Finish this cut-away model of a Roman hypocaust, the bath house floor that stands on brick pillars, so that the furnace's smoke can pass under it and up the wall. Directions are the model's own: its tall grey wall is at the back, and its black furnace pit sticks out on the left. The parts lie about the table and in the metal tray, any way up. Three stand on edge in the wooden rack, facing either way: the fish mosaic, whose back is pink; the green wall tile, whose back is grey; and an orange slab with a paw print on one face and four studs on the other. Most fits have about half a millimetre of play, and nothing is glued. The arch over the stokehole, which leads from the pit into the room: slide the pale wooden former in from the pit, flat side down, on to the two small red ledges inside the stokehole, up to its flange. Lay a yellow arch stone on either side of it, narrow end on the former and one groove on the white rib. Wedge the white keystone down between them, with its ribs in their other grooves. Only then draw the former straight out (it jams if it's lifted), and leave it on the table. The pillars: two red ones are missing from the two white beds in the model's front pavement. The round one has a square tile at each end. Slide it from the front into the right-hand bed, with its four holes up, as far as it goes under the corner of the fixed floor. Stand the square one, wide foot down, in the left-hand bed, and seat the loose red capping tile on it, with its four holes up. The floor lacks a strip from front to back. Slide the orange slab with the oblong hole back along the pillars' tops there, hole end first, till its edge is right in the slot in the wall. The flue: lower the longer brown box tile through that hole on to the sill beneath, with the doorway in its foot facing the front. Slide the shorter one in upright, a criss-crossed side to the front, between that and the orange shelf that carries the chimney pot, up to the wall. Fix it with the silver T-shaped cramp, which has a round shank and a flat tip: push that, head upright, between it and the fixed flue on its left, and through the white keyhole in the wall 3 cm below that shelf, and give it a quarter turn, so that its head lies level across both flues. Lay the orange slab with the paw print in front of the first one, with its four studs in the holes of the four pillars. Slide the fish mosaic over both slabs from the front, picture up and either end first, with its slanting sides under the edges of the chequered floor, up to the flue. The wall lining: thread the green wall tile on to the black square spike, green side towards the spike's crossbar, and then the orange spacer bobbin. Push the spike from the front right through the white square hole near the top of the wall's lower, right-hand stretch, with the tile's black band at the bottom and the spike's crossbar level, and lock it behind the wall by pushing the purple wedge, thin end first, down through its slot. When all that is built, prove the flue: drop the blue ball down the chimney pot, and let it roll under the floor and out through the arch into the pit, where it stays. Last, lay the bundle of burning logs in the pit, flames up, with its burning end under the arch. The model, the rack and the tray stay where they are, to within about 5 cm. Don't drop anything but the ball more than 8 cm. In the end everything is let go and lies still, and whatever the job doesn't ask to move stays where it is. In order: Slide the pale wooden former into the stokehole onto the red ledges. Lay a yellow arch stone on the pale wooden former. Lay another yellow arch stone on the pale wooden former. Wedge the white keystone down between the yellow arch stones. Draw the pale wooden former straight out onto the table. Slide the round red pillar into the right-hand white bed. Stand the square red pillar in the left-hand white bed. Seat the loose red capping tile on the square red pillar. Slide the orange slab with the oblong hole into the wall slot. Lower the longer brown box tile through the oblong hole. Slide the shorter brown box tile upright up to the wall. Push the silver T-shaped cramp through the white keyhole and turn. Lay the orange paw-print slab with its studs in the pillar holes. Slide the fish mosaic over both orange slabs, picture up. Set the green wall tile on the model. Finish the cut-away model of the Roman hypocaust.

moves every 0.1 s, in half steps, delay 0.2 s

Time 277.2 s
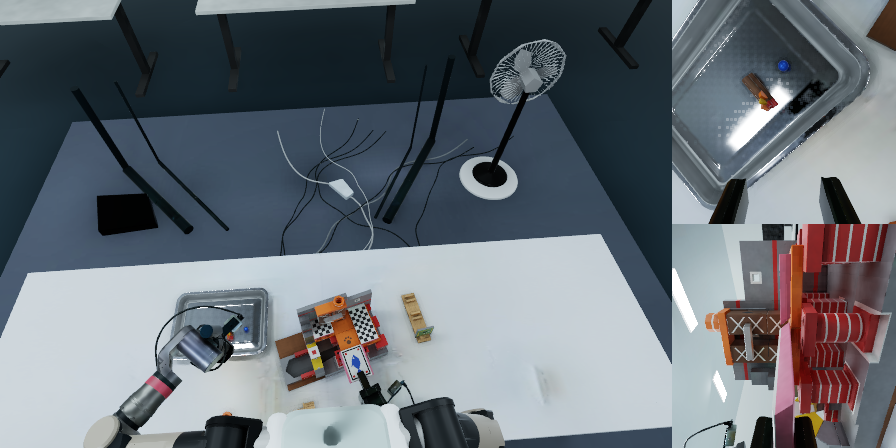C555 R515825337461500592500600500010e588783285 L404813356497594535576525439046e375746278

R497500512
R497500514
R497500518
R499500518
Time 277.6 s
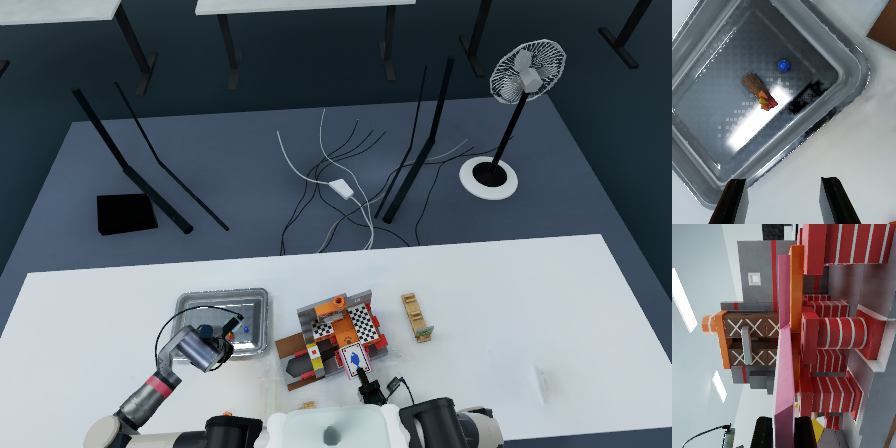C555 R515825340461500592500600500010e588783286 L404813356497594535576525439046e375746278

R497500518
R497500518
R497500518
R497500516
